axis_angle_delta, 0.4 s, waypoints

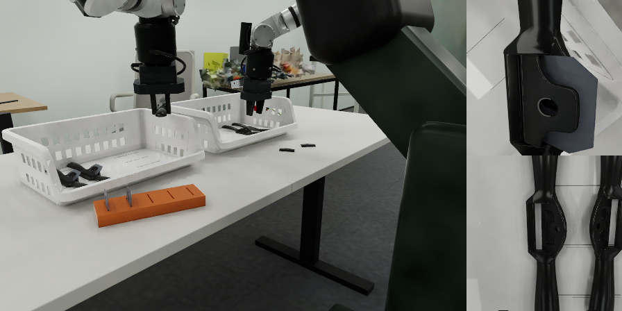R 384 -278 88, 11 0 -99, 0 -100 0, 37. L 332 132 157, 12 -11 -99, -62 -78 1, 21. Camera -387 640 307, 66 -69 -30, -73 -69 0

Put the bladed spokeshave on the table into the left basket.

right position: 0.0 0.0 0.0; rotation: -0.43 -0.89 -0.13 0.1; gripper: 3.8
left position: 1.3 8.8 -2.3; rotation: 0.04 0.08 1.00 35.2; gripper: 0.0
